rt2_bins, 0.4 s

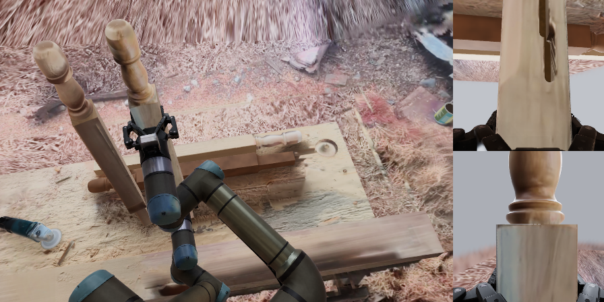R 690 150 700, 100 7 6, 7 -100 0, 77. L 686 150 239, 97 8 -25, -8 100 0, 77. Camera 0 -1 1483, 55 -4 -83, -16 -99 -5

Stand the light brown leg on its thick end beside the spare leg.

0 129 127 126 128 128 128 148 129 128 126 128 128 128 149
